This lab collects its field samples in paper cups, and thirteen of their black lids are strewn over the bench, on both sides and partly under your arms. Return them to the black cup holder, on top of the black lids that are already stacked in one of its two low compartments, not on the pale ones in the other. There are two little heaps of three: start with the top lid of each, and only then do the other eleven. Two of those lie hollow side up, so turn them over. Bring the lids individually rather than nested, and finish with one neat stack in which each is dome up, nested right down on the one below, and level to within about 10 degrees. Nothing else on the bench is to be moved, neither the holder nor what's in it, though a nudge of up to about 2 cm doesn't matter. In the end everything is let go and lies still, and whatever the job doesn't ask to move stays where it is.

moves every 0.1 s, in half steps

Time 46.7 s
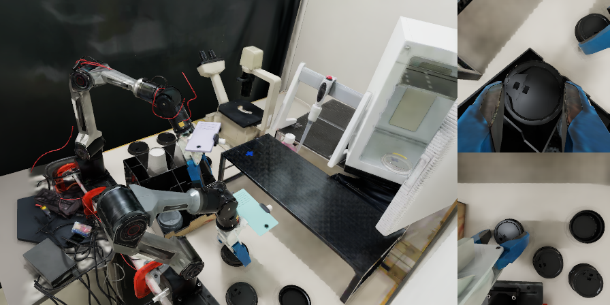C537 R535705401532591527561502421092 L508678445545589489477499403073

R499500504500500500492 L499532504502500507500
R499500502500498500492 L499524502
R497500501500500500492 L499522502501500504500
R498500499500500500492 L499522502
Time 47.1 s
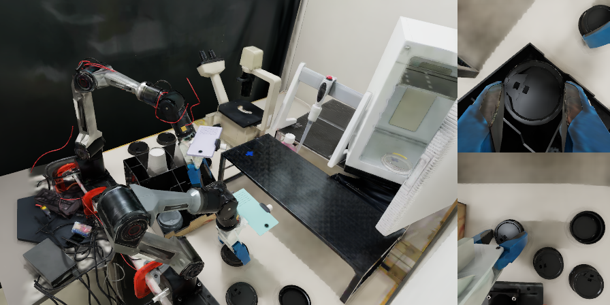C537 R535705401532591527561502421081 L507682445542590490477500403073

R497500501500500500492 L499522502501500504500
R498500499500500500492 L500520500
R498500499500500500492 L500516500
R499500497500500500492 L500510500
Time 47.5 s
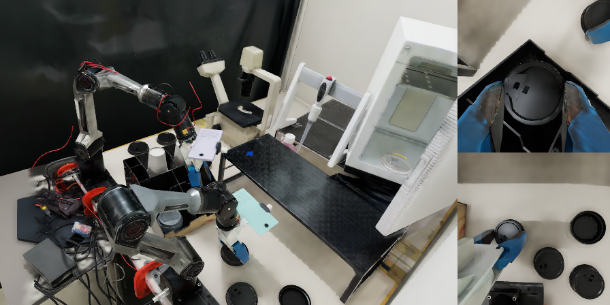C537 R535705401532591527561502421074 L507684445541591490477500403073

R499500497500500500495 L500508500
R499502497500500500495 L500506500
R496502499499500502506 L500506500
R498502499 L500506500
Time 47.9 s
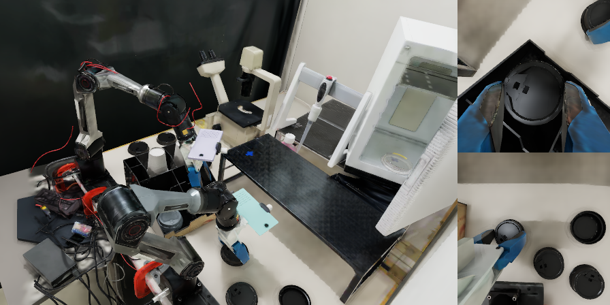C537 R535705401532591527561502421074 L507684445541591490477500403073

hold
hold
hold
hold
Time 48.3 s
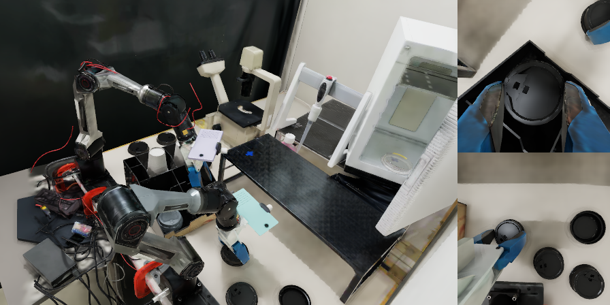C537 R535705401532591527561502421074 L508685445541591490477500403073

hold
hold
L497502501501500503524
L497502501501500503524
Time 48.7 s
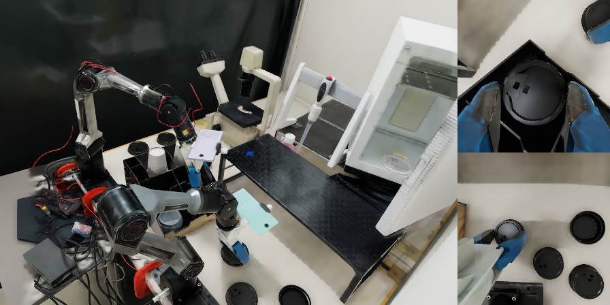C537 R535705401532591527561502421074 L508685445541591490477500403088

L498500499501500503514
L498496499
L498494499
L501492498
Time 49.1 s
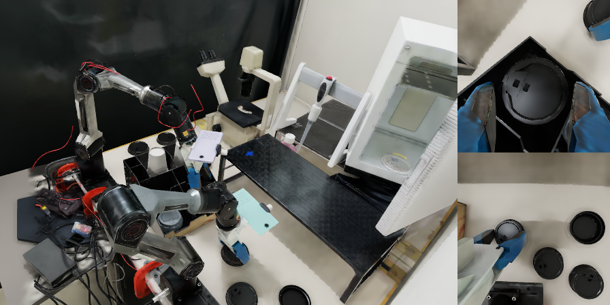C537 R535705401532591527561502421074 L507686445540591491477500403096

L503492499
R498486499504500495500 L503472499498500493500
R498470499508500488500 L503452499496500488500
R496446511517494476500 L501416509493496478500
